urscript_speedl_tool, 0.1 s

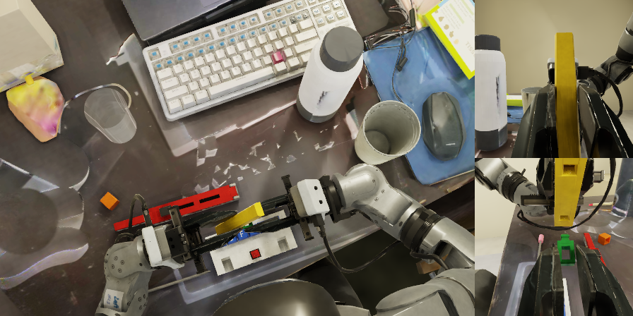R 19 860 82, -95 2 -31, -31 1 95, 13. L -7 802 76, 87 -40 30, 31 -2 -95, 18. Camera 984, 0 98 20, 100 0 0

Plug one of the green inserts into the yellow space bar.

speedl(in_tool([0.000, 0.000, 0.000, 0.00, 0.00, 0.00]), a=5) # right
rq_move(255) # right
speedl(in_tool([0.000, -0.003, -0.002, 0.00, 0.00, 0.00]), a=5) # left
rq_move(245) # left
